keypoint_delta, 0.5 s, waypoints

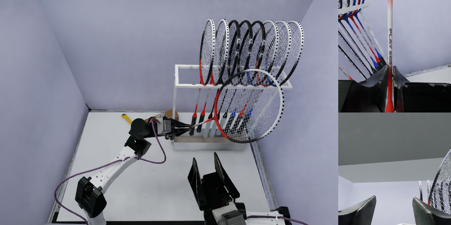R 109 498 228, -15 -92 37, 97 -5 25, 55. L 100 660 449, 95 -30 -4, 9 39 -91, 7. Camera 1129, 1 78 62, 100 -2 0

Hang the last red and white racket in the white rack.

R514489496513493494505499492 L491459484487465493485466478
